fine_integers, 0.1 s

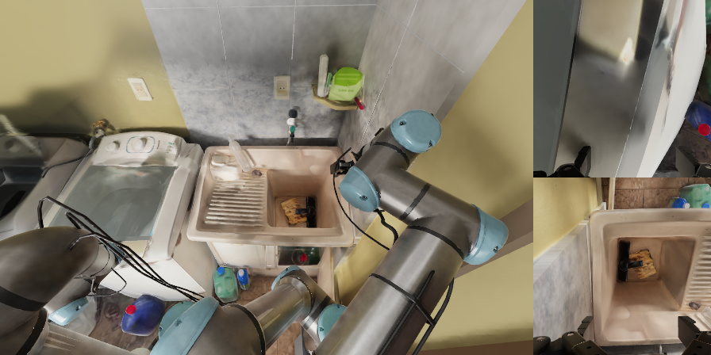R 379 -265 854, 46 3 -89, 0 100 4, 88. L 215 692 496, 50 17 -85, -81 -26 -53, 87. Camera -75 -32 1354, 66 4 -75, 4 -100 -2
37946,-26510,85422,66,26583,490,8754,21483,69201,49563,-21409,15585,-4376,8730

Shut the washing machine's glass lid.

37947,-26511,85424,65,26583,490,8760,21667,69103,48130,-21450,15617,-4377,8760
